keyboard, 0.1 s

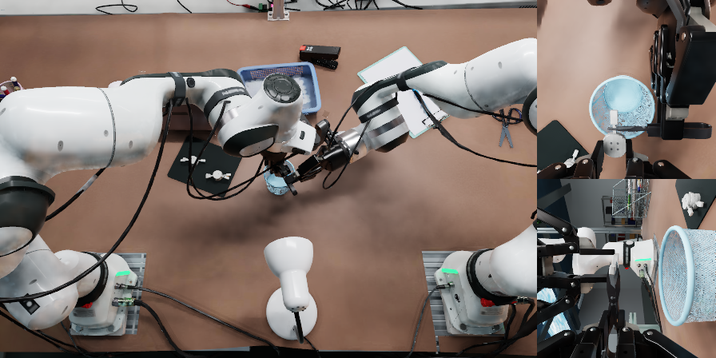R 43 871 295, -87 0 -49, 0 100 0, 14. L -9 859 331, -7 100 -4, 51 0 -86, 27. Camera 1028, -2 95 32, 100 2 0

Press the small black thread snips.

R> x4 L> x26
